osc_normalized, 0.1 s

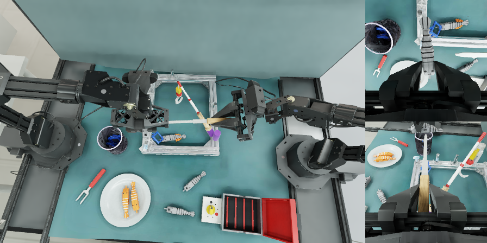R 66 -108 209, -12 90 -41, 99 13 1, 15. L 23 106 215, 1 3 -100, 9 -100 -3, 20. Camera -175 -21 802, 36 2 -93, 7 -100 1

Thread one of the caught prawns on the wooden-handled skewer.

[0.000, 0.000, 0.000, 0.000, 0.000, 0.000, 1.00, 0.001, 0.002, -0.001, 0.000, 0.000, 0.000, 0.89]
